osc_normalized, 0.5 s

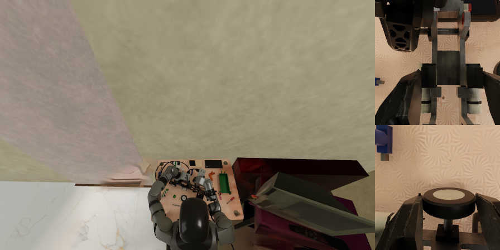R 327 -41 32, 29 2 -96, -34 -93 -12, 44. L 300 38 72, -22 -62 -76, -94 34 0, 50. Camera -55 50 1145, 64 0 -77, 2 -100 2

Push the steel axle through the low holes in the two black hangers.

[-0.006, -0.006, 0.001, 0.000, 0.000, 0.000, 1.00, -0.002, -0.002, 0.000, -0.001, 0.001, -0.005, 0.79]
